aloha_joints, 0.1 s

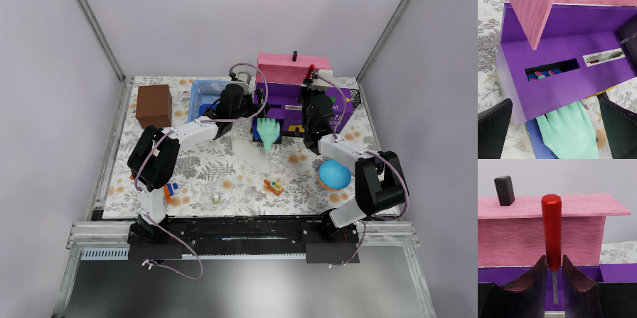R joints 19 88 49 48 23 -2, 464 -219 287, 98 -9 16, -8 -100 -2, 14. L joints -38 108 76 14 0 -27, 440 -52 187, 76 -58 -31, -43 -79 43, 92. Camera -193 41 940, 47 -2 -88, -1 -100 2
[-0.661, 1.891, 1.334, 0.248, -0.004, -0.463, 1.00, 0.327, 1.529, 0.849, 0.840, 0.408, -0.038, 0.15]

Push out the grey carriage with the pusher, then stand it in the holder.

[-0.661, 1.891, 1.334, 0.248, -0.004, -0.463, 1.00, 0.325, 1.565, 0.838, 0.822, 0.411, 0.068, 0.00]
